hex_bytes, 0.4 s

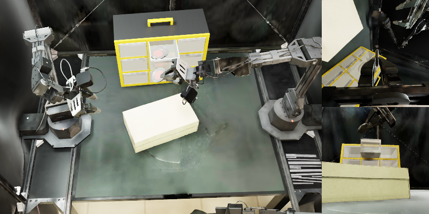R 12 960 780, -83 52 21, -55 -83 -9, 11. L -230 996 681, 68 71 18, -27 1 96, 61. Camera 1264, 0 83 56, 100 0 0

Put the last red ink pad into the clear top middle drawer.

5BB8BF7A58F39A075FFFF800800800800800800000
